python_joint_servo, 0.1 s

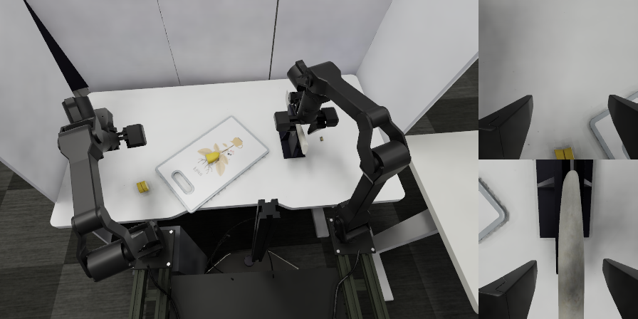R joints 17 100 86 -75 0 16, 304 -196 143, 0 0 -100, 3 -100 0, 50. L joints 19 67 65 -54 6 9, 288 371 194, 56 7 -82, 14 -99 1, 57. Camera -163 26 840, 48 -2 -88, -7 -100 -2
right.servo_j([0.305, 1.748, 1.494, -1.312, -0.004, 0.281])
right.gripper.move(0.050)
left.servo_j([0.330, 1.165, 1.135, -0.942, 0.112, 0.156])
left.gripper.move(0.057)

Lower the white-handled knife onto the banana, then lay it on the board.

left.servo_j([0.334, 1.166, 1.136, -0.948, 0.118, 0.171])
